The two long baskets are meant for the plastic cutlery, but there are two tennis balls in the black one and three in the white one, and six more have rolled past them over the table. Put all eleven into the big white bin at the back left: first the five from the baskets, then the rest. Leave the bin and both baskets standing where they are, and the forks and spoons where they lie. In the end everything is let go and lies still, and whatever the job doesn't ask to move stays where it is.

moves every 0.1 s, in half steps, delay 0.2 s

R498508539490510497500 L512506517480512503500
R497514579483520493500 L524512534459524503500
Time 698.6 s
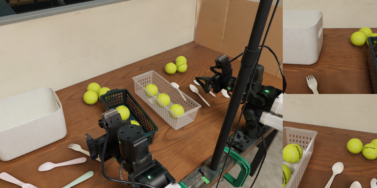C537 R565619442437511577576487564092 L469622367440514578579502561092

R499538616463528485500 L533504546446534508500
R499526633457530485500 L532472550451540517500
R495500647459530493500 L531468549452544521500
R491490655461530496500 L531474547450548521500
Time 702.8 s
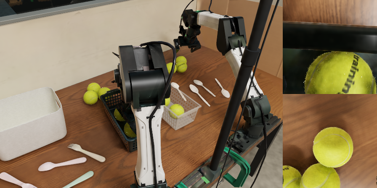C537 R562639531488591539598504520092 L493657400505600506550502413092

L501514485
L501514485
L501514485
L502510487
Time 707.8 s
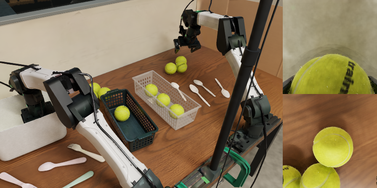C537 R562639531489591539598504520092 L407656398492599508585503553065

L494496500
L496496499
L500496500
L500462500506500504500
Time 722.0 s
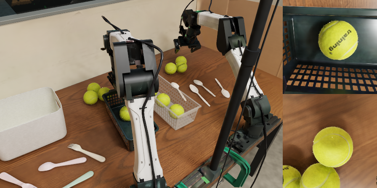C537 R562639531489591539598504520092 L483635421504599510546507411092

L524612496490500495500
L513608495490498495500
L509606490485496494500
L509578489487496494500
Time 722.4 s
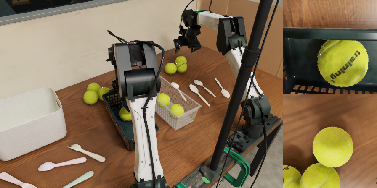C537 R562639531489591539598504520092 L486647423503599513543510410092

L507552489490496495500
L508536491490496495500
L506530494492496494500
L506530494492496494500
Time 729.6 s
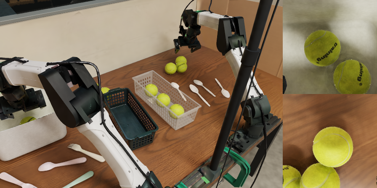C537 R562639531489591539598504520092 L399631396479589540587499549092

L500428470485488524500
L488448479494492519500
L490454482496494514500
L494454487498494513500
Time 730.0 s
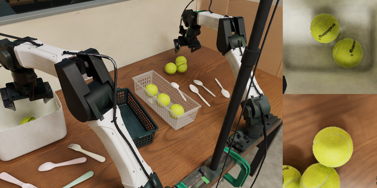C537 R562639531489591539598504520092 L405622392471592527585512551092

L494454489498496513500
L495454491500496513500
L497460497503498509500
L498472501502500506500
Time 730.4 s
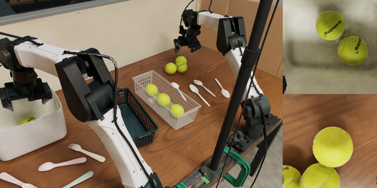C537 R562639531489591539598504520092 L405620390469592524584515553092

L499488503
hold
L501506504
L501506504
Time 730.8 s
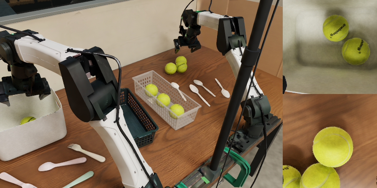C537 R562639531489591539598504520092 L404615390465590524583518554092

L501506504
L501506502
L501506502
L501506502
L500506500
L498506501
L498506501
L498506501
L500508500
L500508500
L500508500
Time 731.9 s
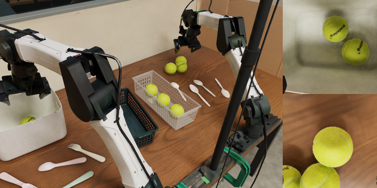C537 R562639531489591539598504520092 L404615390465590525583518553092

L500508500
L539508516497510499500
L579510532497522497500
L624510549494536494500
L645488554495544498500
L652474556498550501500
L657476552497552499500
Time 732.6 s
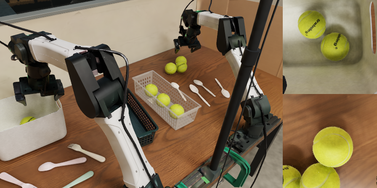C537 R562639531489591539598504520092 L417620396472593524589516542092

L658488550494556496500
L660496547492558494500
L660498547492560494500
L660496547492562494500
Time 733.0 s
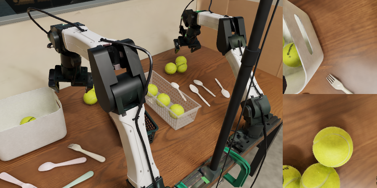C537 R562639531489591539598504520092 L442617408480594528598516514092

L658492548492562496500
L653490552494562496500
L648488562497560497500
L648500564492560496500
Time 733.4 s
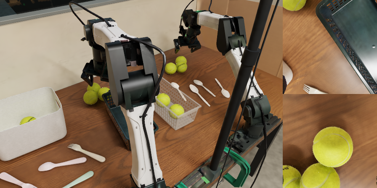C537 R562639531489591539598504520092 L470618416492596525597513479092

L650510561490560497500
L648512562492558496500
L646520562497554497500
L644530563499552496500
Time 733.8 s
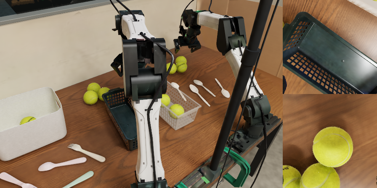C537 R562639531489591539598504520092 L495617427501598521585511448092

L623562551497544497500
L601586544494538496500
L562598532489526498500
L534598524487518498500
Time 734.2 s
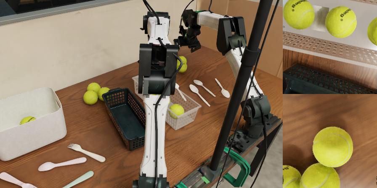C537 R562639531489591539598504520092 L518624436506598518567509427092

L515564514492510496500
L510528509499506496500
L508502506
L507500502
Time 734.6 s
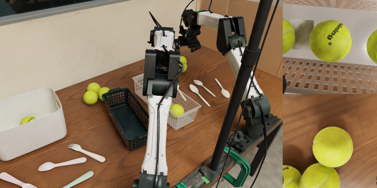C537 R562639531489591539598504520092 L524638439507599511561504421092

L507500502
L507500502
L507500502
L504500501
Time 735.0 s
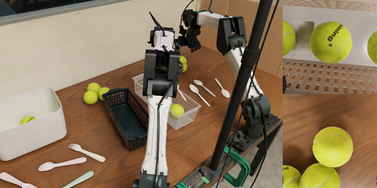C537 R562639531489591539598504520092 L524638440507599511560504420092

hold
hold
hold
hold
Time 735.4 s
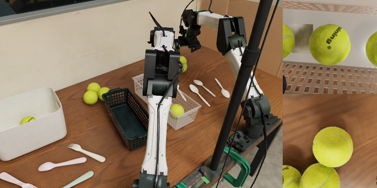C537 R562639531489591539598504520092 L525638440509599511560504420092

L505538509
L513574519
L513600506492498501500
L511612494486498503500
L507604489486498503500
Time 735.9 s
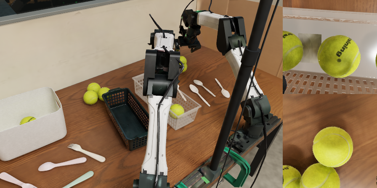C537 R562639531489591539598504520092 L526642445510598517559508420092

L504590488488498502500
L501560485490496501500
L499540484490496501500
L499526484492496501500
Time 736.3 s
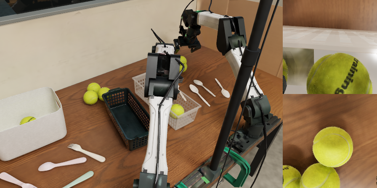C537 R562639531489591539598504520092 L527655446510598515558506419092

L499522485492496503500
L499524485492496501500
L499522485492496501500
L499522485492496503500
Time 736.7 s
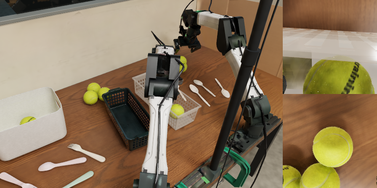C537 R562639531489591539598504520092 L527656446510599514558506419092

L498516488494498502500
L498508494
hold
hold
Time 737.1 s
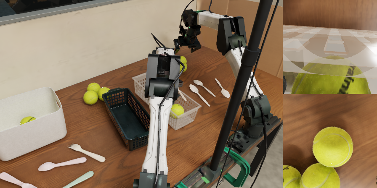C537 R562639531489591539598504520092 L528659444509599511559504420092

hold
hold
L498498501501500502460
L498498501500500500460
L498498501500500500460
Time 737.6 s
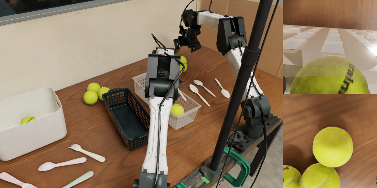C537 R562639531489591539598504520092 L528659444509599511559503420081

L498498501500500500460
L498498501500500500460
L498498501500500500460
L495456498510498499490
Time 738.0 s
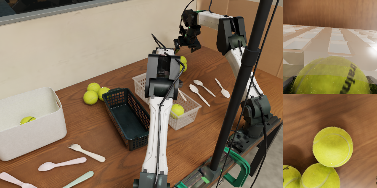C537 R562639531489591539598504520092 L527659444509599511559504420065

L492414494521498499490
L486362484519494500490
L484312491522492501490
L483278499530490502490
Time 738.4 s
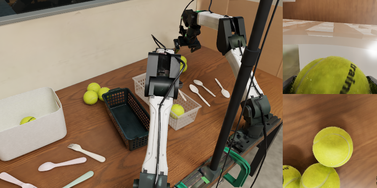C537 R562639531489591539598504520092 L527658441509599511560503420065

L483268512539488504490
L463274502544482504490
L444286491544478504490
L406320471534468507490
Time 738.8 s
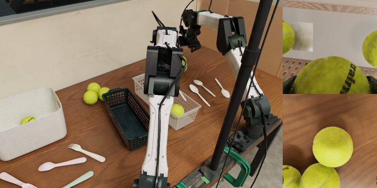C537 R562639531489591539598504520092 L525633438506599516562509422065

L373346461527458510490
L348390450517450511490
L338420447510448511490
L338444441504446511490
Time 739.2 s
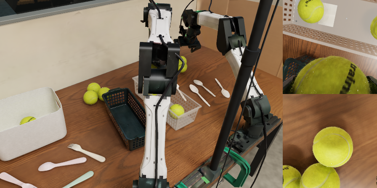C537 R562639531489591539598504520092 L511612433500597525573517434065

L340460432500446513490
L343468431500444513490
L345468428503444514490
L344466426507442515490
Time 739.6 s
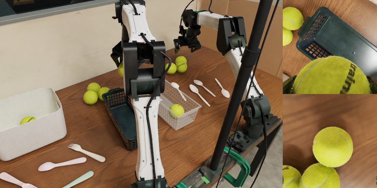C537 R562639531489591539598504520092 L485608425488597520588520457065

L344464426508442518490
L343462429511442520490
L343462431512444521490
L344466433514444523490
